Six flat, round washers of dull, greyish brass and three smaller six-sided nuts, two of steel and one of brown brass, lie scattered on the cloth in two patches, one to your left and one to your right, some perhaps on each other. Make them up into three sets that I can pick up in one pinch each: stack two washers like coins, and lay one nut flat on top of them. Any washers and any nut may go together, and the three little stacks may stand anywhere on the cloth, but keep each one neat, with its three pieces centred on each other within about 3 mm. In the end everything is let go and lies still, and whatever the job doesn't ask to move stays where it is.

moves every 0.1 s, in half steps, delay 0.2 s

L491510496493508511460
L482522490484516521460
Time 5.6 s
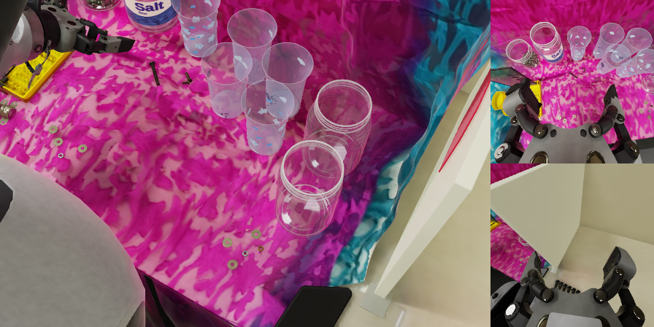C563 R581656300512528595599500487121e509679220 L444689408548560564580501439121e375681307

L468532489484516523460
L457544486485516522460
L465538488491510517460e457488518
L464542486490510518460e452484521
L460552479484516521473
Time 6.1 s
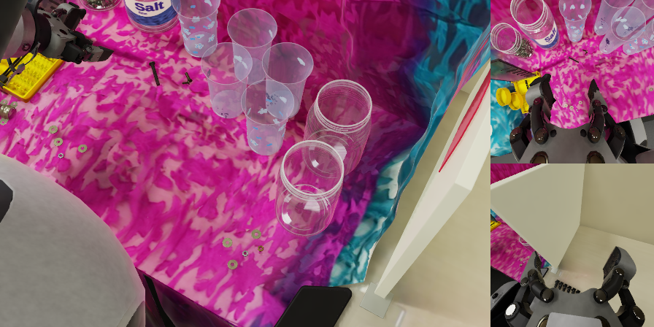C563 R581656300512528595599500487121e509679220 L437698405543576549570506429049e370679313

L466542485489512516487
L467542487489510516500
L461554481486514520500e447474533
L469542486490512518500e444470535
L464546486489512520500
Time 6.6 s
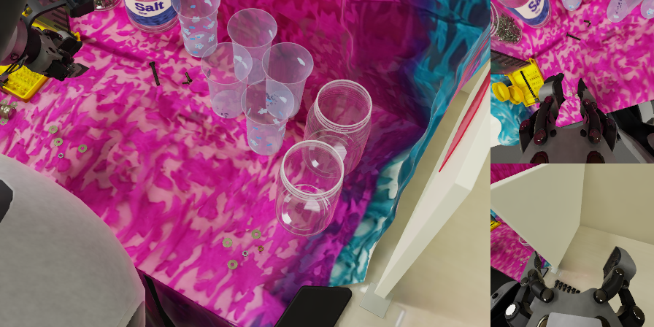C563 R581656300512528595599500487121e509679220 L427711399534588533559507420023e360675318

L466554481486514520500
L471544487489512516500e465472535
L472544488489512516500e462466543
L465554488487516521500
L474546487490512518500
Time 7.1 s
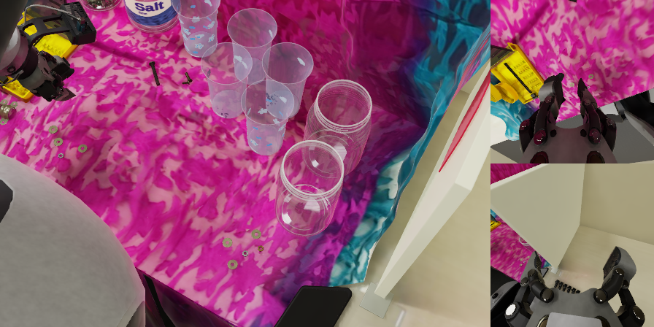C563 R581656300512528595599500487121e509679220 L420722396524595521549507413023e352669325

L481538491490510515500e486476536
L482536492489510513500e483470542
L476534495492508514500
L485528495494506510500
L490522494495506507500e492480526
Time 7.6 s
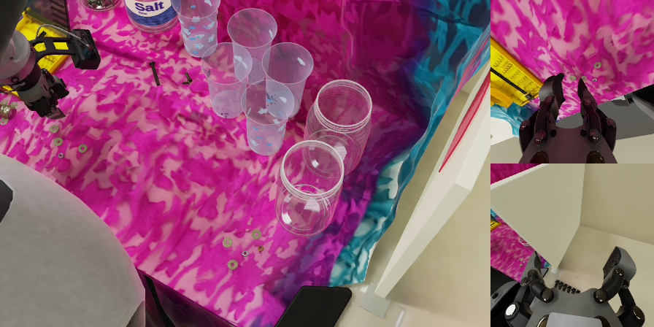C563 R581656300512528595599500487121e509679220 L415732393513599510540504408023e349664334

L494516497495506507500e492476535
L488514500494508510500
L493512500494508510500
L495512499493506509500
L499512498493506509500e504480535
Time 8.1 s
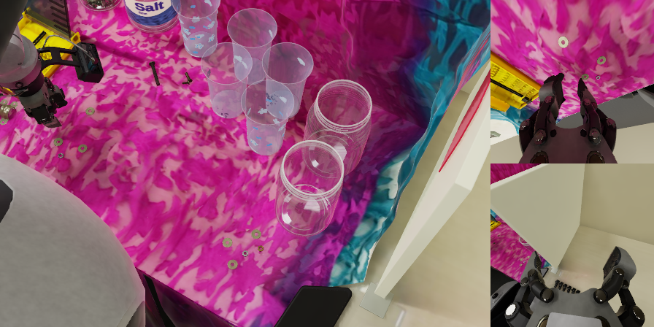C563 R581656300512528595599500487121e509679220 L412737392505600504534502406023e349661339

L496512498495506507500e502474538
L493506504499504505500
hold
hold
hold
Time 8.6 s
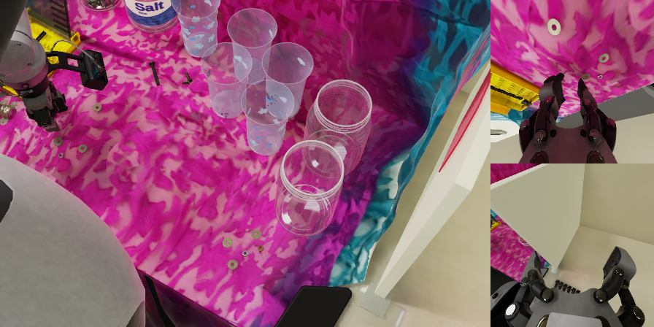C563 R581656300512528595599500487121e509679220 L411739391500600501531500405023e350659344

hold
L503504489
L506506478
L507510473
L507510473e490484511
L505510476e489478516
L499506487
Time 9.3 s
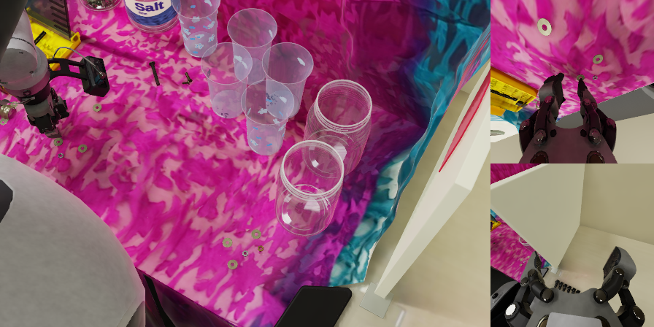C563 R581656300512528595599500487121e509679220 L413741386501600500532500405023e350659343

L502504492
L503504494
L502506492e497488511
L502510492e497486515
L497510499
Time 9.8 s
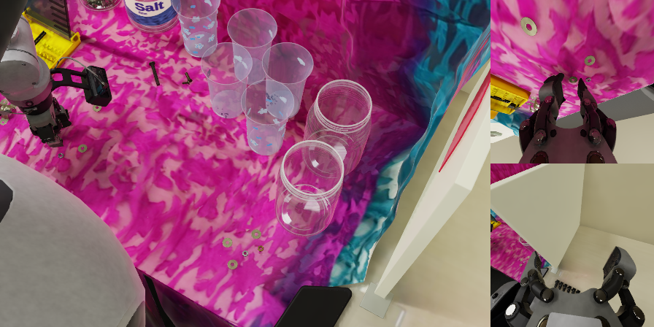C563 R581656300512528595599500487121e509679220 L414743383501600500531500405023e349656345

L498510501
L499506503
L498504501
L499504498e500492507
L499504498e500492507
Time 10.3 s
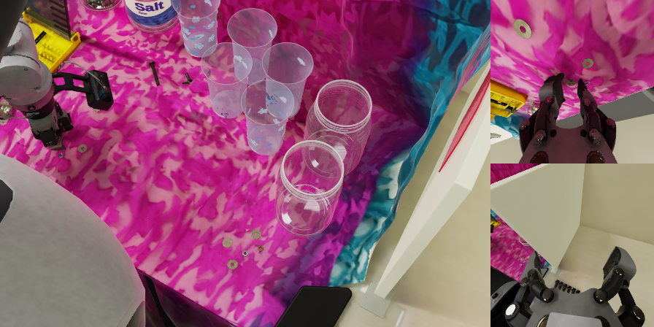C563 R581656300512528595599500487121e509679220 L414744384501600501531500405022e348655347

L497504499
L496504498
L496504498
L498504497
L498504497
L496504498500500500485
L496504498500500500485
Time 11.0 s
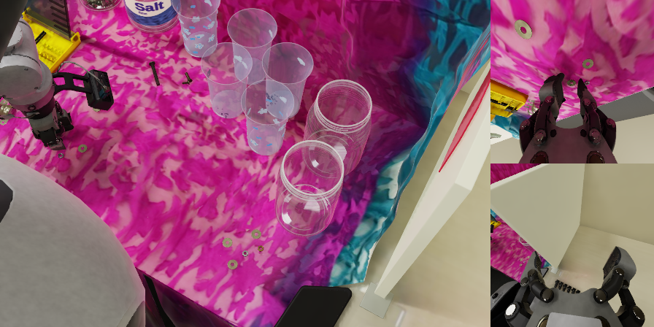C563 R581656300512528595599500487121e509679220 L414744384501600501531500405022e348654348

L498504497498500501491
L498504497498500501494
L498504497498500501494
L498504497498500501494
L498496497
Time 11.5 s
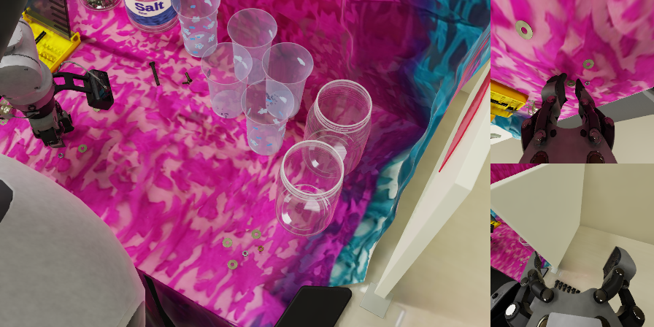C563 R581656300512528595599500487121e509679220 L414744384501600501531500405014e348654348

L498490497
L505482497500512500490
L513476499502524499490
L527476498502522499490e509486523
L530480496503516501490e514488524
L529482497503512501490
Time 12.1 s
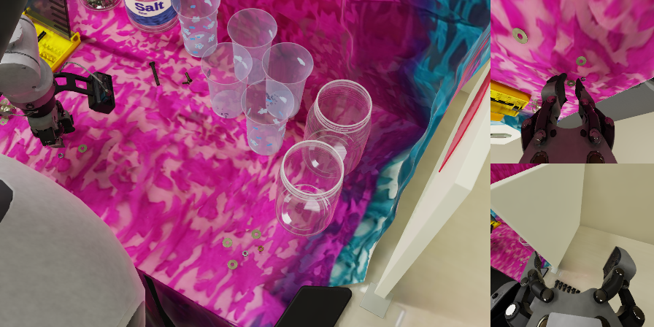C563 R581656300512528595599500487121e509679220 L416740382500600499520499402014e349653349

L524486498502510499490
L522490499499508498490
L513492499
L512496500502506499490e506484518
L513500499502512499490e508482521
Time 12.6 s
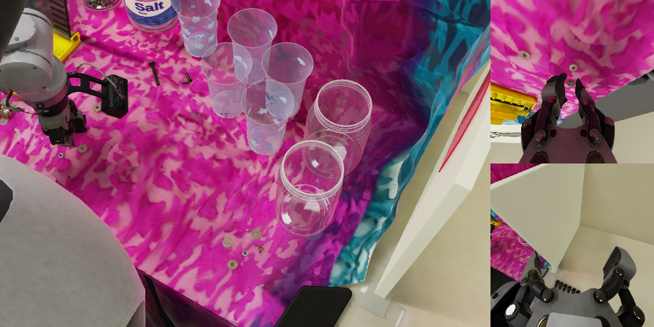C563 R581656300512528595599500487121e509679220 L421737381500600500512500401014e352652353

L512500500501514502490
L512500500501512502490
L513500499502510499490
L508500502
L504498502e502492508
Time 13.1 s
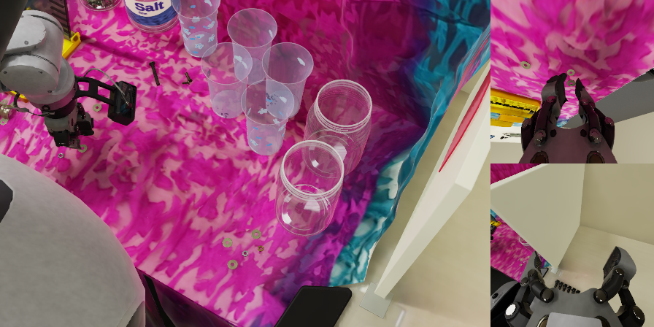C563 R581656300512528595599500487121e509679220 L424738380500600500502500400014e354650355

Le502490508
L500498504
hold
hold
hold
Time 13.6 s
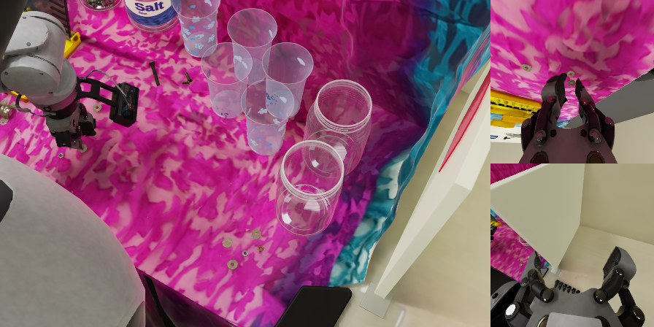C563 R581656300512528595599500487121e509679220 L425738380500600500501500400014e354650356

hold
L503508501
L503514501
L502512499
L501512497
L501514497
L500514496e506492510
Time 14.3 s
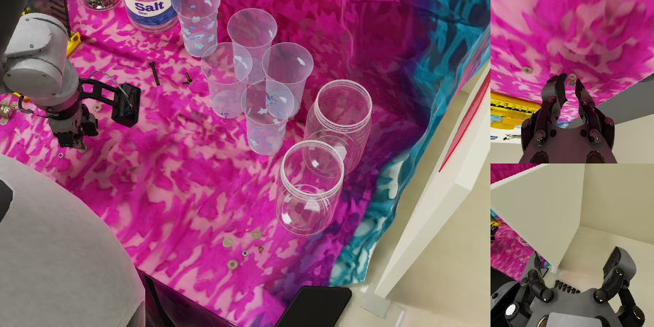C563 R581656300512528595599500487121e509679220 L425740381501600501501501400014e355650356

L500514496e507490512
L497512502
L498508501
hold
hold
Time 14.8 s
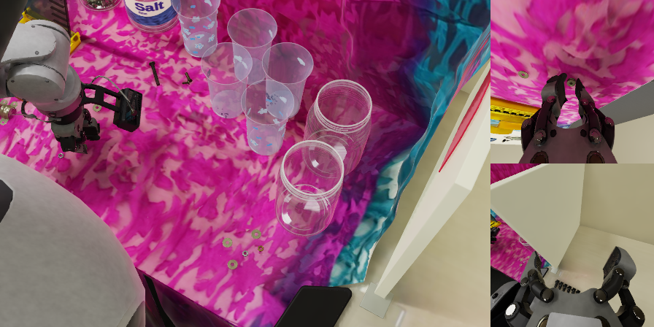C563 R581656300512528595599500487121e509679220 L425743381501600501501501400014e356650357

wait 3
L500500500500500500514
L500500500500500500508
L500500500500500500505
hold
hold
